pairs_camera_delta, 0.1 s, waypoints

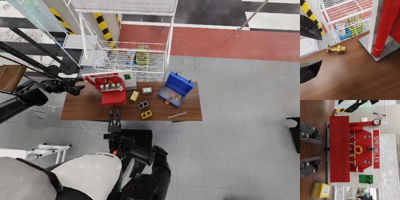R -279 82 741, -12 -95 30, 99 -11 4, 31. L -559 -145 805, 16 -24 96, -40 87 28, 47. Camera 854, 0 -26 -97

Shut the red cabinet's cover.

R: position x=-9 y=-35 z=+13 rotation rx=+0.0 ry=-0.1 rz=-0.1 grip=-1 | L: position x=+0 y=+0 z=-1 rotation rx=-0.1 ry=+0.0 rz=+0.0 grip=+1
